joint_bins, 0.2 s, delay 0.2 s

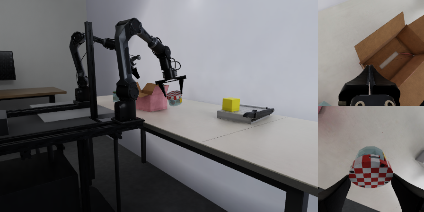R joints 15 87 -54 -12 57 -27, 281 -286 126, 11 -17 -98, 70 -68 20, 81. L joints -28 80 -57 -3 39 6, 306 117 199, 45 -29 -84, -54 -84 0, 0. Camera -471 -1174 271, 58 79 -18, 80 -60 -1

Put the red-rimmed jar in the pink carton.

133 121 124 133 130 154 102 128 128 128 128 128 128 0
